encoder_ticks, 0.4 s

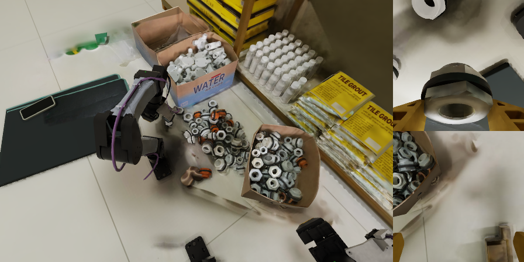R joints -12 77 98 -84 -6 -12, 270 -273 316, 47 0 -88, 1 -100 1, 93. L joints 53 63 47 -69 -16 102, 64 394 117, -19 22 -96, -74 -67 -1, 46. Camera 33 -87 784, 22 41 -89, 89 -46 1
1906,2919,3164,1092,1984,1912,93,2655,2769,2580,1259,1862,3207,46

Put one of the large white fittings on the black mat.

1906,2919,3164,1092,1984,1912,93,2868,2787,2601,1241,1859,3177,41
